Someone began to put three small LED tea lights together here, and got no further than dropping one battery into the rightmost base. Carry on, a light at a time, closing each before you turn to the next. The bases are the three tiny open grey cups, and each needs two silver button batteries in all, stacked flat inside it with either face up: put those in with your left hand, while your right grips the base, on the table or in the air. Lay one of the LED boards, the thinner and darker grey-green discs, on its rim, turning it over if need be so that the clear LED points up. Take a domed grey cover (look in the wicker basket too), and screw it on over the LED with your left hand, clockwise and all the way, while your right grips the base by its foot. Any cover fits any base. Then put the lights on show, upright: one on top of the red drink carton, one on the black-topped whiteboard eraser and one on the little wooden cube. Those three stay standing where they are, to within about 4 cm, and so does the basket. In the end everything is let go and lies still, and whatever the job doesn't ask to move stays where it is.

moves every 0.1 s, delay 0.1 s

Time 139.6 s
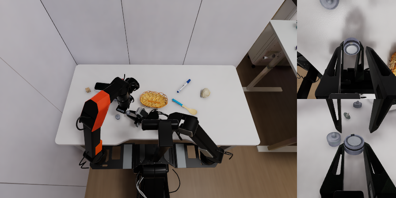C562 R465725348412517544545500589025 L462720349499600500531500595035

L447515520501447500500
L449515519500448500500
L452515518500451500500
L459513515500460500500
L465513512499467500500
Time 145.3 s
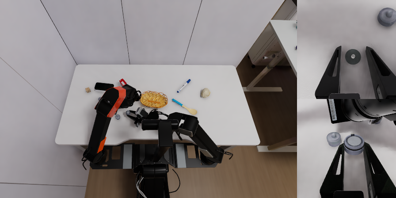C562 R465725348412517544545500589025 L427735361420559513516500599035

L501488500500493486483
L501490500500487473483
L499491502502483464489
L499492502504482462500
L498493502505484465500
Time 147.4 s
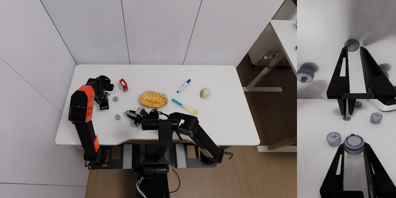C562 R465725348412517544545500589025 L430736361500600501476499597019

L501504499499500500482
L501502499499500500482
L501502499499500500492
L501502499
L501502499
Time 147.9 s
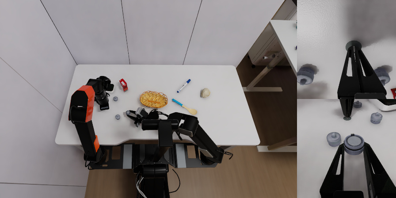C562 R465725348412517544545500589025 L431737361500600501476499597004

L501502499
L507495497499506500497
L514488494499512500497
L526478490500522500497
L534471488502529500497
L546465483503534499497
L554463480503536499497
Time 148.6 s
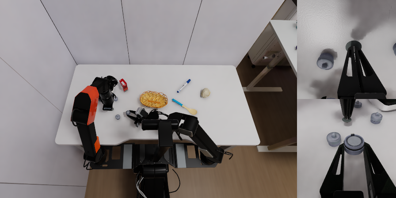C562 R465725348412517544545500589025 L441730356499600498509503600004

L555464480502534499497
L552467480502531499497
L539480486502525499497
L527491491501520499497
L514502496500510500497
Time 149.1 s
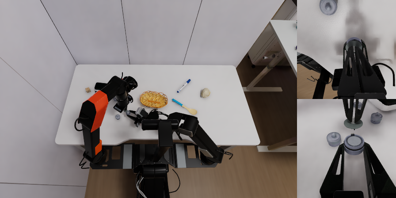C562 R465725348412517544545500589025 L463717347500600500557500582004

L508507499501503500497
L503505500
hold
hold
hold
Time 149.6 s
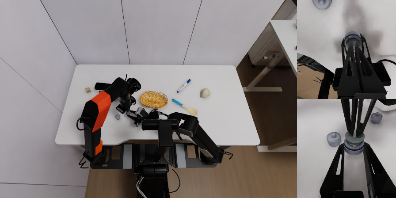C562 R465725348412517544545500589025 L465719346500600500561500579004

L499501501
L498503501
L498504500
L498502500
hold
hold
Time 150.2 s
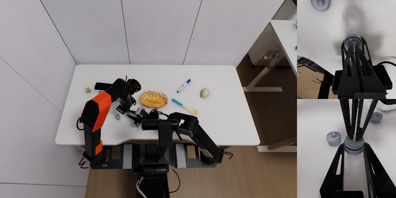C562 R465725348412517544545500589025 L465721346500600500561500579004

hold
hold
L499499500500500500514
L499499501500500500512
L500499501500500500509
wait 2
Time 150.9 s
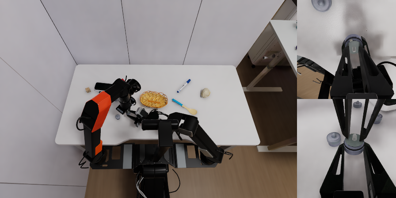C562 R465725348412517544545500589025 L465720346500600500561500579014

hold
L499496502500497500527
L497492502500494500527
L477498515500488500516
L459506527500485500500
